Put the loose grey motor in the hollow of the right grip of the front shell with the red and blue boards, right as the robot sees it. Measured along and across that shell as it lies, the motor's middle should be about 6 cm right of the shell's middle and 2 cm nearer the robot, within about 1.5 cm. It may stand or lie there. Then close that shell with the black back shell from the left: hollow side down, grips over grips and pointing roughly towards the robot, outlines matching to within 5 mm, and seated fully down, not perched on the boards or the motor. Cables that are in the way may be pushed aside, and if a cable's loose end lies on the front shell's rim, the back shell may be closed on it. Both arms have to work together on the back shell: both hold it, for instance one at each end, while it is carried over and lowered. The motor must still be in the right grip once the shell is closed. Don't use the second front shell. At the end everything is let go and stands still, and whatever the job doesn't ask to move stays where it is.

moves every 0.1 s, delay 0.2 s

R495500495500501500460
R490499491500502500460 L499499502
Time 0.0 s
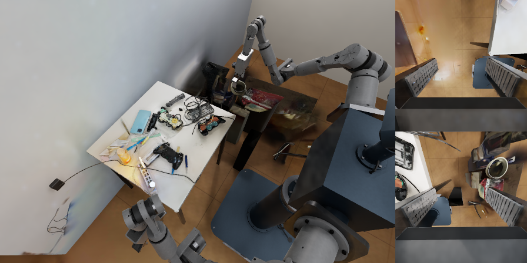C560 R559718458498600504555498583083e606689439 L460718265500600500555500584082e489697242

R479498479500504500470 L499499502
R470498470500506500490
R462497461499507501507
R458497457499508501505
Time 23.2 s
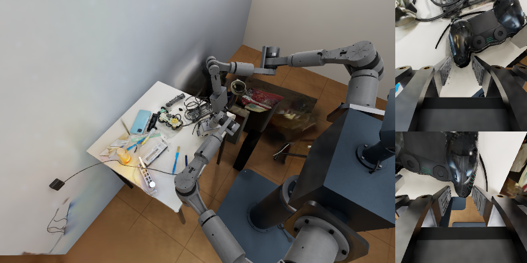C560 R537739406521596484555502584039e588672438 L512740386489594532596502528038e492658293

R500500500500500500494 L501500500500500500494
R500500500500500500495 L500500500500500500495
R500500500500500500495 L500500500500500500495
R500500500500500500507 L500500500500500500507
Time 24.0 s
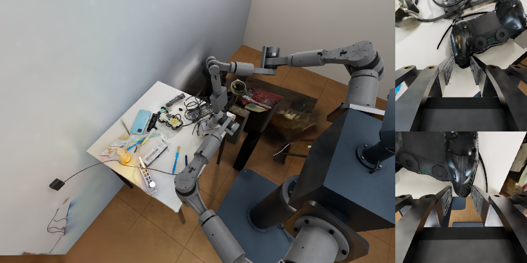C560 R538739406521596484555502584035e588672438 L512739386488594531596502529032e492658293

R502499501500497500500 L503499499500497500500
R502501501 L502501499e499493503
R501502500 L502502500e498492502
hold
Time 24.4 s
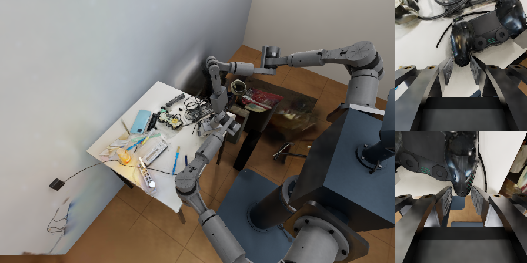C560 R538739406522596484552502585035e588672438 L513739385488594531595502532032e493657293

hold
hold
hold
R500500500500499500515 L501500500500500500518
R500500500500499500515 L500500500500500500518
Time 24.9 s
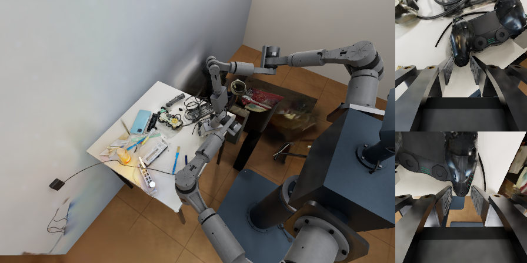C560 R538739406522596485552502585035e589672438 L513739385487594531595502532032e493656294

R500500500500500500512 L500500500500499500515
hold
hold
hold
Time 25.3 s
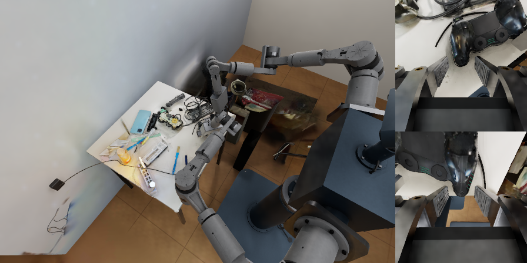C560 R538739406522596485552502586048e588672438 L513739385487594531594502533049e493656294

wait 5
R500493500 L500494499
R500486500 L502487498
R501472507 L503476490502501500500
R503461514 L502467483503501501500
R505464525 L499471474509500504500
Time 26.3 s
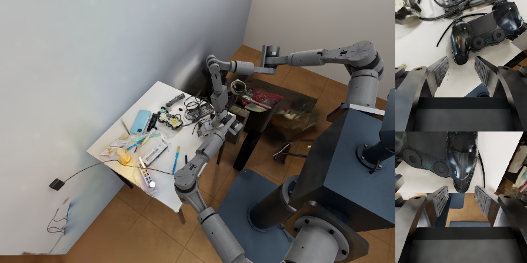C560 R539735406523596485551502586048e588670439 L514736384487594531595502532049e491654293

R508471533 L497477468515500505500
R508478531 L498487468513501504500
R507484526 L496491473510501504500
R504489517e505497507 L498495481506501502500
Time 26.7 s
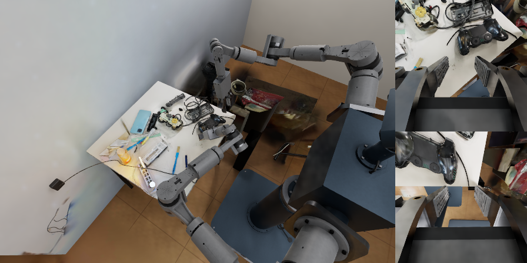C560 R541722415522596485551502586048e589664445 L515724375483588544595502533049e481654284

R503493511e503500503 L498498488503500501500
R501497504 L499499495
hold
hold
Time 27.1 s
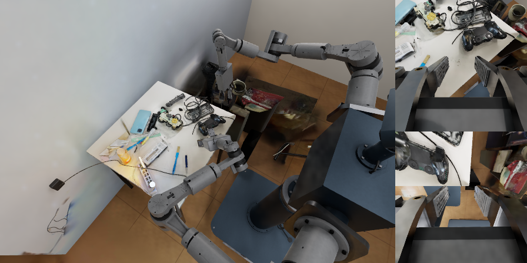C560 R543717423522596484552502586048e591662449 L513721367480582553595502532049e475658275

hold
hold
hold
hold
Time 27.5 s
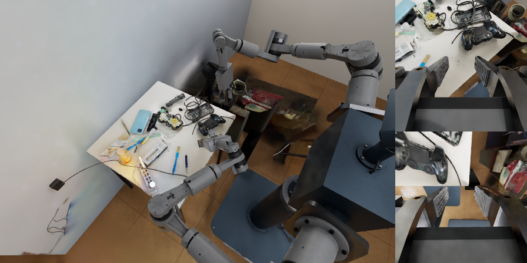C560 R543717423522596484552502586048e591662449 L514721367480582553595502532049e475658275

hold
hold
hold
hold
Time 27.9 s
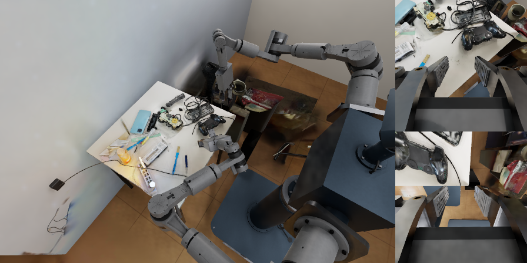C560 R543717423522596484552502586048e591662449 L514721367480582553595502532049e475658275

hold
hold
hold
hold
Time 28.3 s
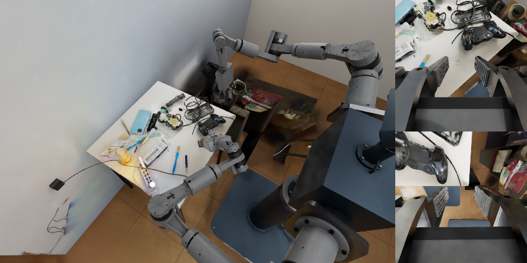C560 R543717423522596484552502586048e591662449 L514721367480582553595502532049e475658275

done
